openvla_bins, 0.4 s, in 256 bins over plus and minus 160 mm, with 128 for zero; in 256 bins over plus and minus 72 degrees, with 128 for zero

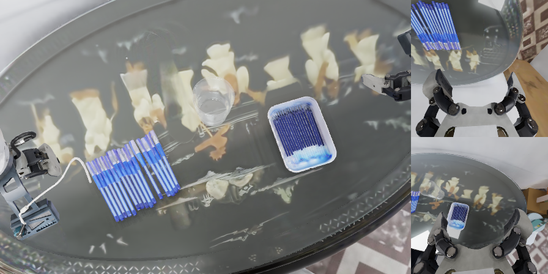R 328 -136 829, -39 -54 75, 88 -47 12, 126. L -326 77 851, 0 28 96, -88 46 -14, 125. Camera 1029, 0 -28 -96

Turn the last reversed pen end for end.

done
